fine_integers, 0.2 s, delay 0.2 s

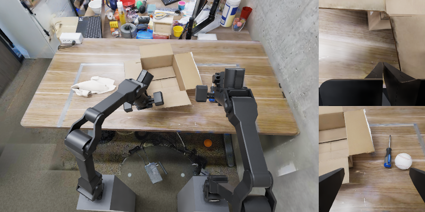R 353 -252 273, 74 -1 -67, -2 -100 0, 86. L 377 37 106, 27 -20 -94, 11 -97 23, 1. Camera -83 -30 854, 53 1 -85, 2 -100 0
35340,-25213,27309,28673,-300,12733,8600,37678,3740,10609,28891,2089,3758,97

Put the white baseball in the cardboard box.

39494,-29733,22030,29210,-7231,10294,8600,37424,10388,12155,25916,3938,5819,2857
